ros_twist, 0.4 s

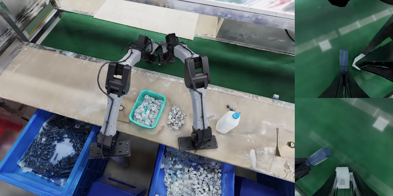R 545 -93 22, 35 33 -87, 26 -93 -25, 20. L 551 -45 44, 39 -54 -75, -73 -68 11, 7. Camera -177 46 889, 46 -3 -89, -7 -100 0

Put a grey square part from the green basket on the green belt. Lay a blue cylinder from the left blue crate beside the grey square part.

right_twist: {linear: {x: 0.000, y: 0.001, z: -0.001}, angular: {x: 0.00, y: -0.01, z: 0.01}}
right_gripper: {position: 0.000}
left_twist: {linear: {x: 0.005, y: 0.019, z: -0.027}, angular: {x: 0.08, y: 0.02, z: 0.06}}
left_gripper: {position: 0.000}
